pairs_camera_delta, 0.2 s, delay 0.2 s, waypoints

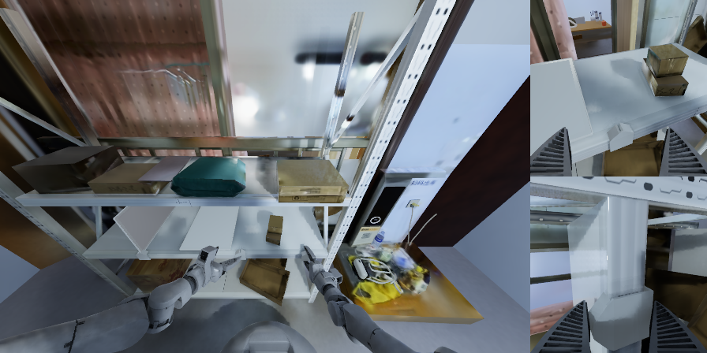R 239 458 870, -14 -11 98, 0 99 11, 81. L -179 374 719, 30 8 95, 93 21 -31, 117. Base. Camera 838, 1 -84 -54

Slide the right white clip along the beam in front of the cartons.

R: position x=-22 y=+0 z=+0 rotation rx=-0.2 ry=+0.0 rz=+0.6 grip=-41 | L: position x=+0 y=+0 z=+0 rotation rx=+0.5 ry=-0.1 rz=+0.1 grip=+2 | base forward=+0 left=+0 turn_left=+0.0
